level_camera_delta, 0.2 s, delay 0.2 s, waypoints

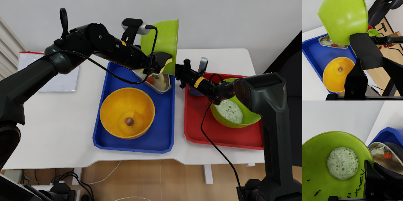R 91 685 509, -69 17 70, 0 97 -23, 6. L -3 489 363, 57 79 25, 75 -37 -54, 55. Camera 849, 0 89 45, 100 0 0

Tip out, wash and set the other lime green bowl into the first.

R508500504499503501494 L410530550501521490463
